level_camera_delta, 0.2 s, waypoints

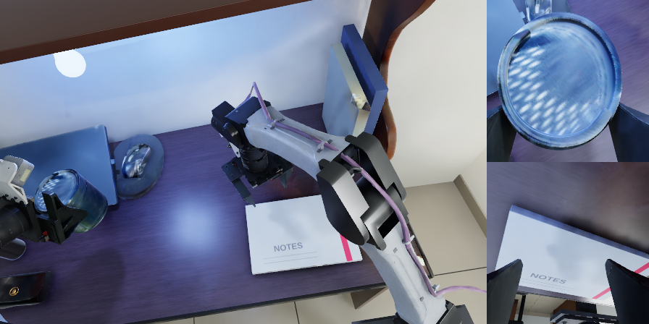R -34 668 338, 0 100 2, 86 -1 52, 87. L -435 510 249, 26 54 80, 95 -1 -30, 84. Camera 738, -12 84 54, 99 14 0

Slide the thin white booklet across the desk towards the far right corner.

R434487459503419506501 L500500500501500500483
